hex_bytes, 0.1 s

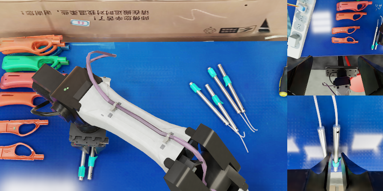R -114 804 188, 0 100 0, 100 0 -7, 18. L -354 500 237, 2 89 46, 100 0 -4, 87. Camera 817, 0 93 36, 100 0 0

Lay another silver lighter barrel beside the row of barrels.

83D81774785D83B7D4CCE800800800800800800000
